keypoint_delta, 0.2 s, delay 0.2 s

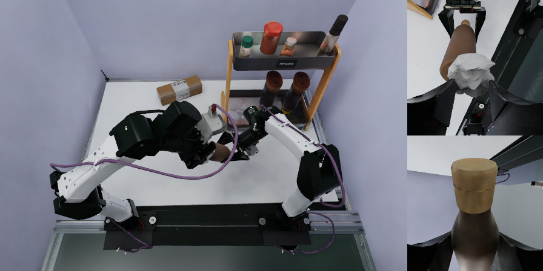R 63 743 361, -75 58 -33, 43 4 -90, 59. L -4 601 299, 63 71 31, 43 1 -90, 49. Camera 949, 0 86 51, 100 0 0

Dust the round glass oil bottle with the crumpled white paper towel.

R500500500518504465484501537 L493488494478503533516504456
